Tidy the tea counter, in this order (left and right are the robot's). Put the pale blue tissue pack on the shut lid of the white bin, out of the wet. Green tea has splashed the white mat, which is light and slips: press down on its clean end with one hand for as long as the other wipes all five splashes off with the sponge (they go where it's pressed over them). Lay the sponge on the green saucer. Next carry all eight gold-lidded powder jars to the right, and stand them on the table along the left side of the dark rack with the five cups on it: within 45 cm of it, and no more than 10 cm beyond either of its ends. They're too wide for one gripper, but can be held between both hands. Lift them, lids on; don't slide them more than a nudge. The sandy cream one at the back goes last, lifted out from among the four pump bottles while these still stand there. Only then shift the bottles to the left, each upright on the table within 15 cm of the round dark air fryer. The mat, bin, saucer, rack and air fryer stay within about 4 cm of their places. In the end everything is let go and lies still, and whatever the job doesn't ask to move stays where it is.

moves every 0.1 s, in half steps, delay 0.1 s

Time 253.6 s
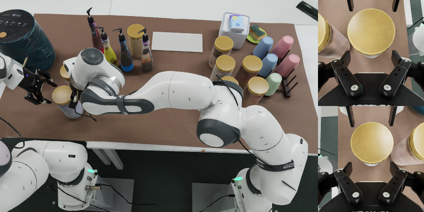C564 R409736373454589505511501599083e549667325 L389735375552585495491500400082e394636273

R469538508 L516542501500506496500
R466524507502500506500 L516534503500506496500
R458512507502500506500 L522522502502506496500
R454504507502500506500 L524512504502504496500
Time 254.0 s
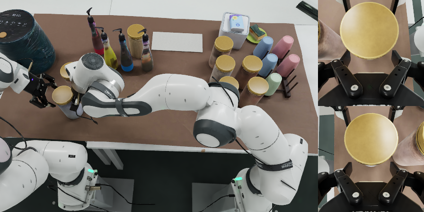C564 R408742373454589505511501599083e547671326 L391740374551586494491499400082e394636274

R454500507500500506500 L524506504502504496500
R458500507 L526502504502504496500
R462500507 L528500504502502494500
R470502506 L526500504502502494500
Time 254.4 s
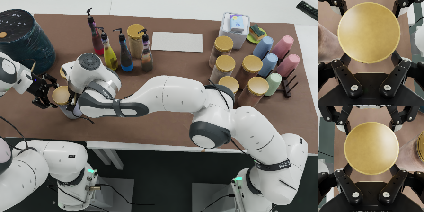C564 R404742373453588505511501599083e545675326 L392742374550586494490499401082e394636274

R476502504 L524498502502500494500
R480502503 L524498502501500492500
R480502503 L524498502501500492500
R482502503 L524498502501500492500
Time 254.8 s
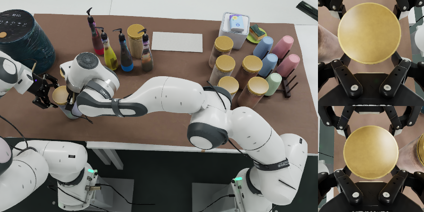C564 R403742374454588504511501599083e543678326 L392742374550586494489499401082e394636274

R482502503 L524498502501500492500
R488502501 L520498501501500492500
R494502500 L514496501499502492500
R496504498502498504489 L512498499499502492490
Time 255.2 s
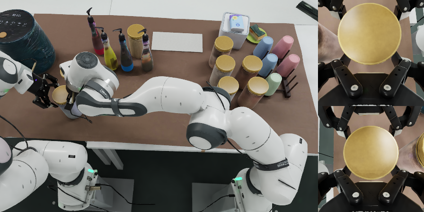C564 R402742374454589504512501599083e543679326 L392742375550586494490499401082e394636274

R498504498502498504489 L512498499499502492490
R498504498502498504489 L512500499499502492491
R498504498 L512500495500504494494
R498504498 L512500495500504494494
